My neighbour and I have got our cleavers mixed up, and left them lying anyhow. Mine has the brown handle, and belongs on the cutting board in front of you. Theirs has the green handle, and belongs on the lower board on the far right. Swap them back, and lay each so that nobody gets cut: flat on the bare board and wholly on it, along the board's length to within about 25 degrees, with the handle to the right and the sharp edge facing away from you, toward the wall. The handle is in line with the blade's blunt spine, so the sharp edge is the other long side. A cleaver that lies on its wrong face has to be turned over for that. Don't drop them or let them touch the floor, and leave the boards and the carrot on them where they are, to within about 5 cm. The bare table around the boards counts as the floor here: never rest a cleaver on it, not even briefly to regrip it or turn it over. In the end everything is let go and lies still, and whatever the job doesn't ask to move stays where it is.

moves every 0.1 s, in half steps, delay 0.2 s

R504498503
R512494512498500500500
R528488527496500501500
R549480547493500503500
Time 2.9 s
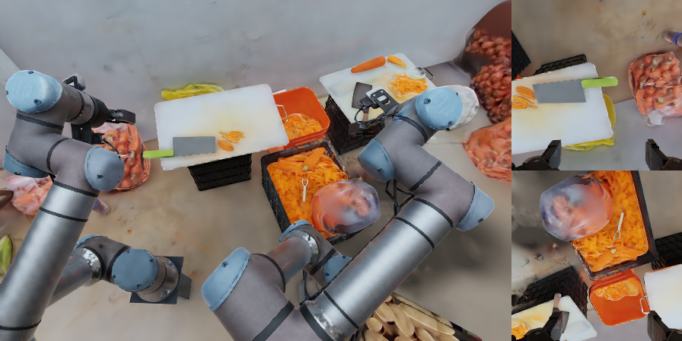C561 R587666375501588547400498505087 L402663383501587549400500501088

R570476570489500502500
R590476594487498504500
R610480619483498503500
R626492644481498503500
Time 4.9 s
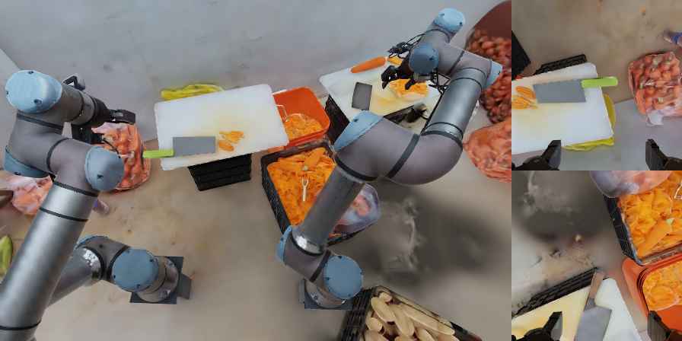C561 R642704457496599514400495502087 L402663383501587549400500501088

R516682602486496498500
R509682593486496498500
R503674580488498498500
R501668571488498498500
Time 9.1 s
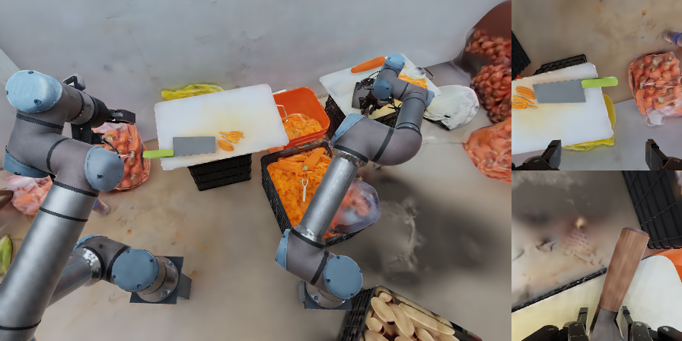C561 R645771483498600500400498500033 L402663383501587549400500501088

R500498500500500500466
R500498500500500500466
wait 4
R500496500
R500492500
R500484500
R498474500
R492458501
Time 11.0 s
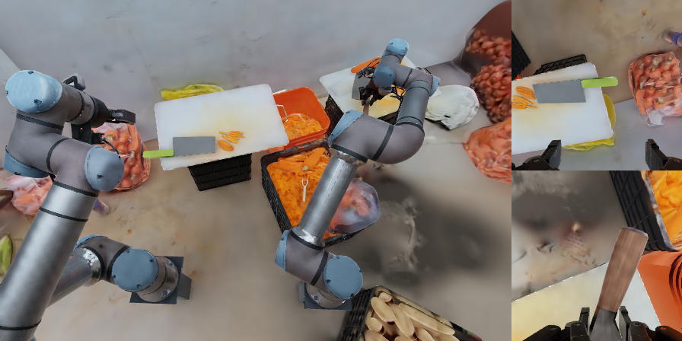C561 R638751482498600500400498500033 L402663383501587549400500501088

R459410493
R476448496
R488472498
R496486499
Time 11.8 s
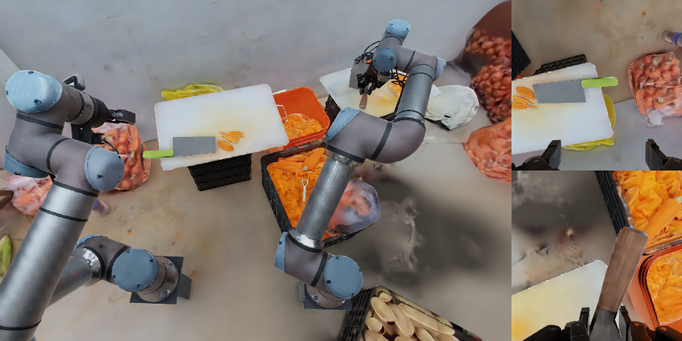C561 R630733481498600500400498500033 L402663383501587549400500501088

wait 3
R496502501
R483502507504498501490
R463502518510494504490
R435502528517490505490
R405500537523484508490
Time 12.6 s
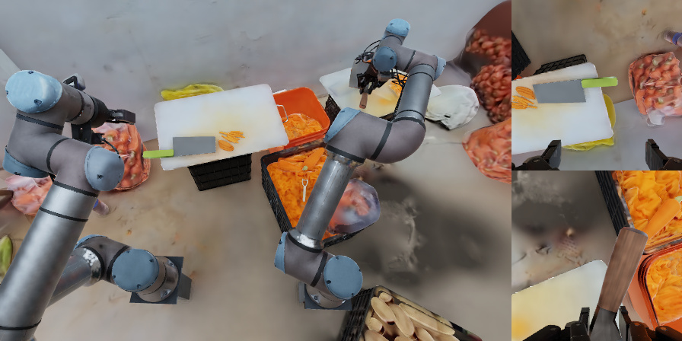C561 R629733481498600501400498500033 L402663383501587549400500501088

R375496544531480511490
R344492547536474514490
R318488545542470517490
R291482539546466518490
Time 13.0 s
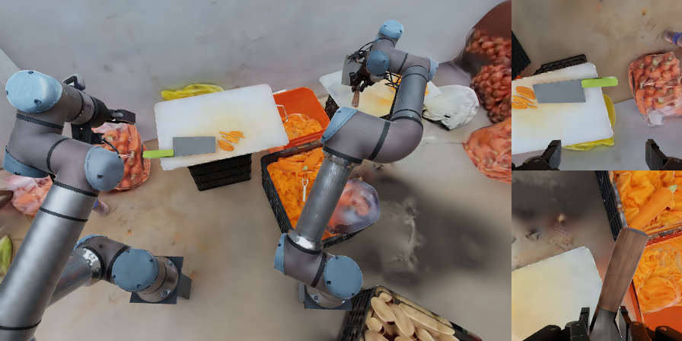C561 R619732485494599510400495494033 L402663383501587549400500501088

R267474527549462520490
R245466509553456521490
R229458486557452522490
R288466482544462517490
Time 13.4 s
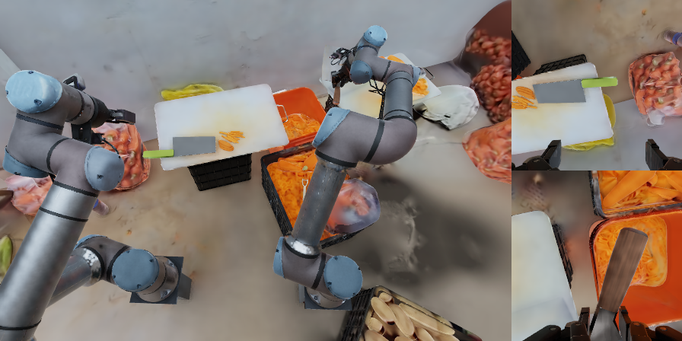C561 R595730491485595526403490479033 L402663383501587549400500501088

R280460460546460518490
R269454438548456518490
R243444409553450521490
R292454419544460517490
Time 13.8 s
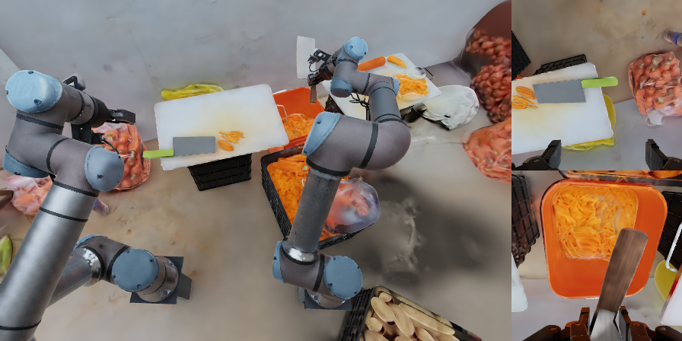C561 R566726489471586542409489460033 L402663383501587549400500501088

R284448394546456518490
R281444367548454518490
R326454386538464514490
R312448358542458515490
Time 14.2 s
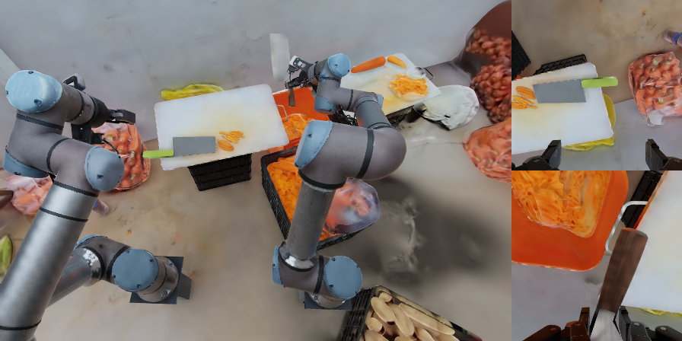C561 R536719478455572552420493440033 L402663383501587549400500501088

R308444333544456517490
R348456362534464514490
R340452336538460514490
R344450314540458515490
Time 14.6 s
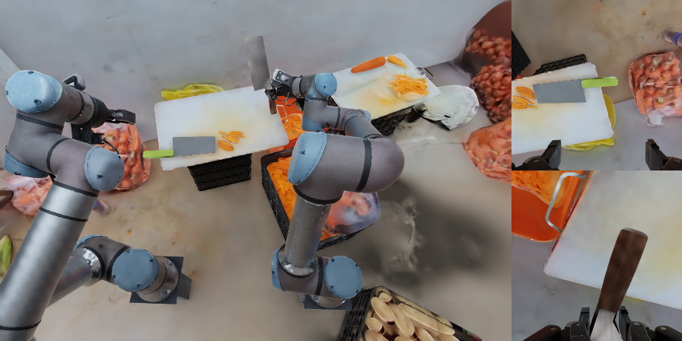C561 R513712461441559555432500427033 L402663383501587549400500501088

R338448289542456515490
R374460327533464511490
R383462321533464511490
R395464323531466511490
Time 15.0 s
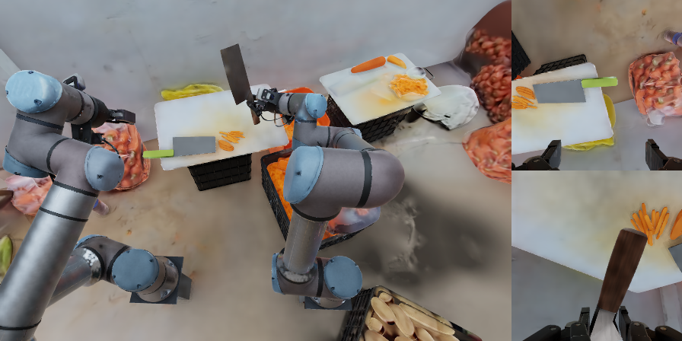C561 R495706439429547552445509417033 L402663383501587549400500501088

R401466322531466511490
R412468330529470511490
R429474353523474510490
R449482388517480507490
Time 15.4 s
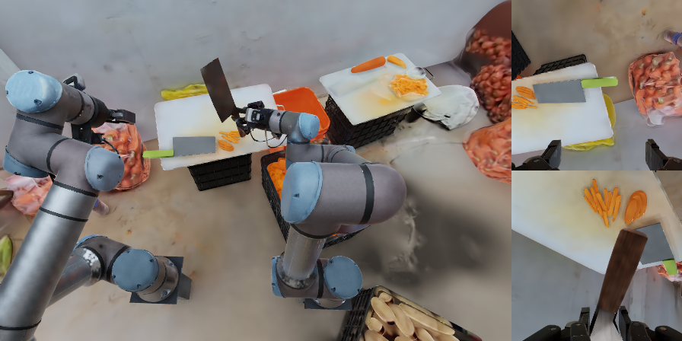C561 R482701419420537547456517412033 L402663383501587549400500501088

R468490426512488504490
R483496457506492503490
R492498476
R496500487
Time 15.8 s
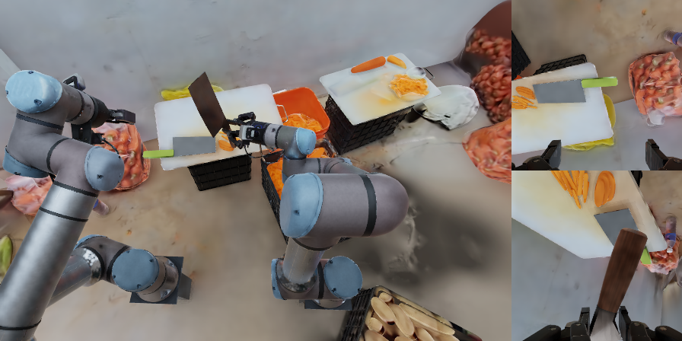C561 R477699406415531543462522410033 L402663383501587549400500501088

R497502493
R499502496
hold
hold
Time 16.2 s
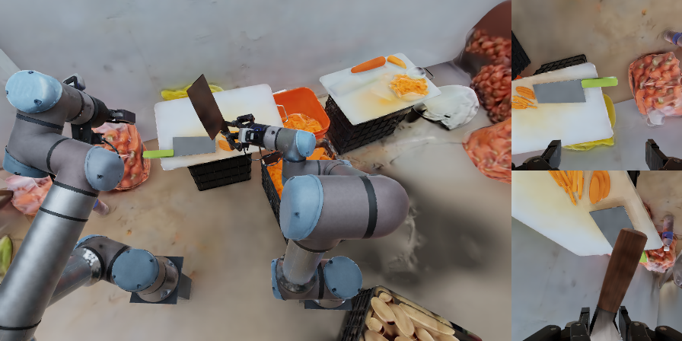C561 R476699405415531542463523410033 L402663383501587549400500501088

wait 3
L512494504498504500500
L542480517490512496500
L589460537479526491500
L641440555468540485500
L687424571457554477500
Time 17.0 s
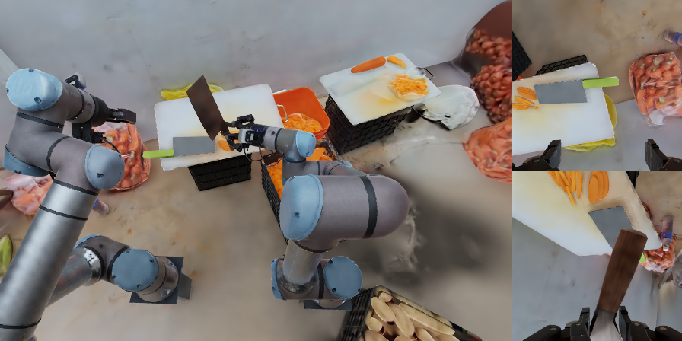C561 R476699404415531542463523410033 L404662384502588548400501503088

L720418581452562472500
L736416583449564467500
L684438565461548475500
L675444557464544474500
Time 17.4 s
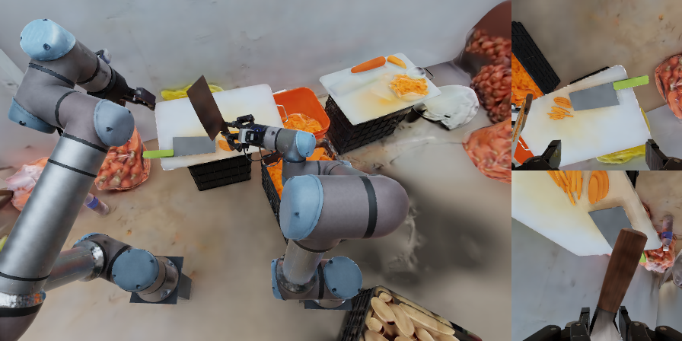C561 R476699404415531542463523410033 L424654392517593531403511522088

L654456550469536477500
L627464539475530482500
L589476527482520487500
L556486515489512492500
